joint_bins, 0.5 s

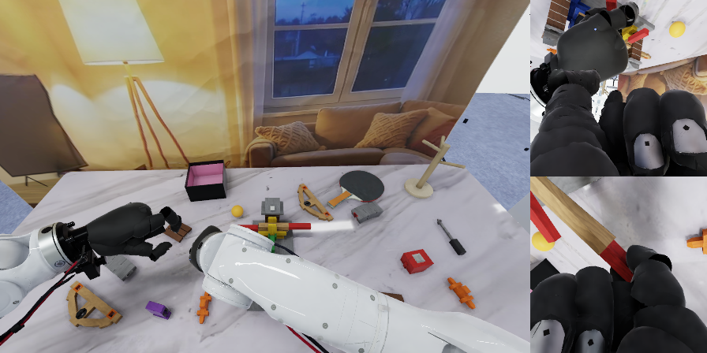R joints -52 -81 20 -87 -72 0 47, 428 116 87, 8 -16 -98, -87 -48 1, 11, tips -50 -119 188, -39 -137 194, -50 -116 104, -25 -109 113, -14 -106 107. L joints 96 -27 -76 -104 29 -37 5, 405 181 223, -4 -78 -63, 90 -30 31, 20, tips -18 123 206, -7 139 204, -23 116 122, -2 109 119, 11 106 112. Camera 164 -9 619, 72 1 -69, 0 -100 -2

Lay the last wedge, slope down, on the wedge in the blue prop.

118 138 131 94 107 172 171 0 128 128 128 128 128 128 128 128 128 128 128 128 128 128 128 91 98 148 164 160 105 132 60 128 128 128 128 128 128 128 128 128 128 128 128 128 128 128
